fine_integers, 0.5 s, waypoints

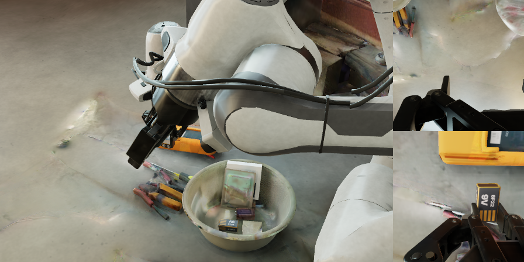R 574 -82 73, 0 -1 -100, -98 -21 0, 26. L 346 319 402, 49 -1 -87, -2 100 -3, 87. Camera -38 843 896, 40 -71 -58, -87 -49 0
57379,-8186,7333,24430,-19717,124,2594,34623,31949,40238,-361,26345,-269,8748

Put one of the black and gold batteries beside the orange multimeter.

57954,-7678,3093,24595,-19513,49,91,34623,31947,40241,-360,26345,-269,8754
